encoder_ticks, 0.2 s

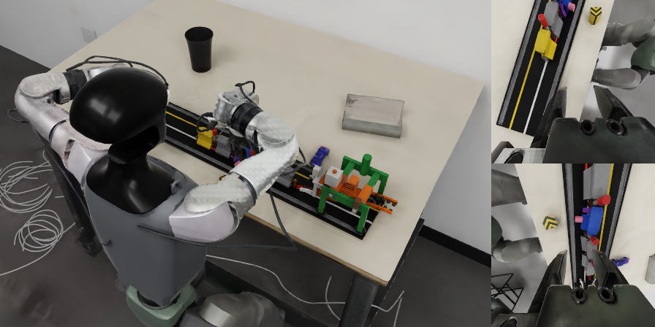R joints -94 -24 75 6 28 76 57, 308 -14 95, 15 3 -99, 99 -1 15, 36. L joints -64 97 -70 -12 -47 26 -59, 247 207 91, 15 -43 -89, -94 -33 0, 41. Camera -354 -464 923, 56 39 -73, 57 -82 0
981,1777,2901,2116,2368,2917,2695,36,1319,3151,1250,1916,1512,2342,1381,41

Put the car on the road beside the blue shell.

1003,1737,2855,2196,2365,2915,2679,36,1317,3146,1250,1912,1509,2350,1386,41
